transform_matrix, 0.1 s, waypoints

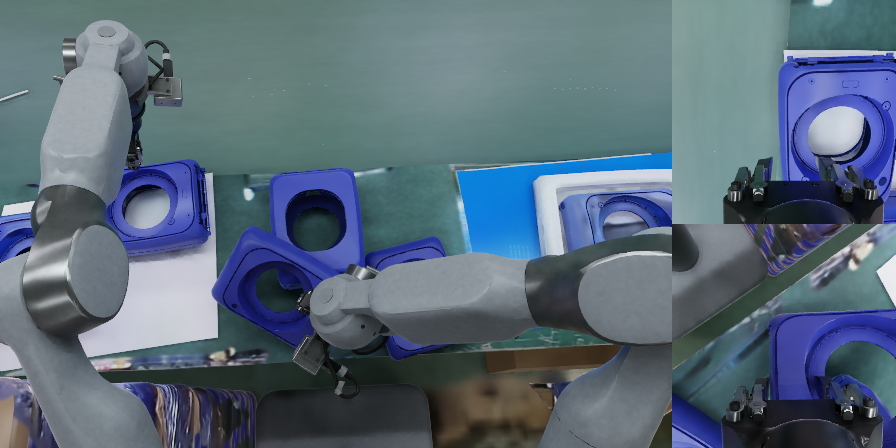R 337 40 63, 16 16 -98, 54 82 22, 48. L 638 367 139, -2 24 -97, -100 -9 -1, 48. Camera 182 14 1045, 32 -2 -95, -5 -100 0
right matrix: -0.830 0.536 0.157 0.337 0.556 0.816 0.156 0.040 -0.044 0.217 -0.975 0.063; gripper: 0.048
left matrix: 0.090 -0.996 -0.016 0.638 -0.967 -0.091 0.236 0.367 -0.237 -0.006 -0.972 0.139; gripper: 0.048

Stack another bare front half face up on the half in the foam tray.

right matrix: -0.834 0.528 0.162 0.338 0.549 0.822 0.151 0.041 -0.054 0.215 -0.975 0.063; gripper: 0.003
left matrix: 0.091 -0.996 -0.017 0.639 -0.968 -0.093 0.235 0.367 -0.236 -0.005 -0.972 0.139
